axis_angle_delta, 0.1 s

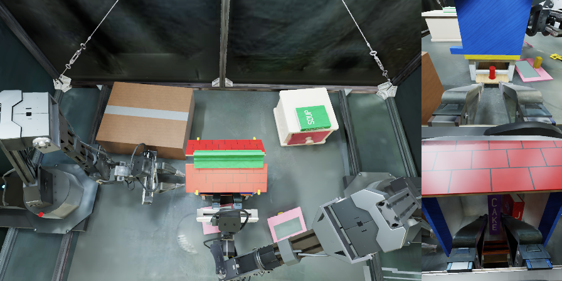R 40 -19 119, 100 3 -1, 3 -100 0, 17. L 58 115 44, 3 -96 -29, -100 -4 2, 22. Camera -154 8 792, 42 3 -91, 3 -100 -1

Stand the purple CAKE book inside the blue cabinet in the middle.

right position: 0.1 0.0 -1.0; rotation: -0.66 -0.64 -0.39 0.5; gripper: 0.0
left position: 0.0 0.0 0.0; rotation: -0.60 0.76 -0.25 0.1; gripper: 2.3
